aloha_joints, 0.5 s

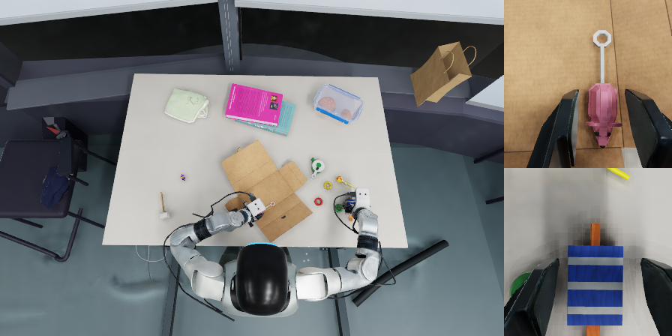R joints -18 -66 4 22 52 51 18, 286 -382 19, 53 -4 -85, -7 -100 0, 57. L joints -43 44 -47 -28 -64 57 14, 250 -6 28, 37 -58 -72, -85 -52 -1, 33. Camera 57 32 1079, 33 -1 -94, 2 -100 1
[-0.753, 0.774, -0.825, -0.494, -1.110, 0.996, 0.244, 0.40, -0.321, -1.154, 0.068, 0.379, 0.901, 0.881, 0.312, 0.69]

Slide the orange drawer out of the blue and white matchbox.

[-0.790, 0.780, -0.758, -0.532, -1.242, 1.073, 0.309, 0.39, -0.321, -1.144, 0.071, 0.379, 0.899, 0.882, 0.312, 0.70]
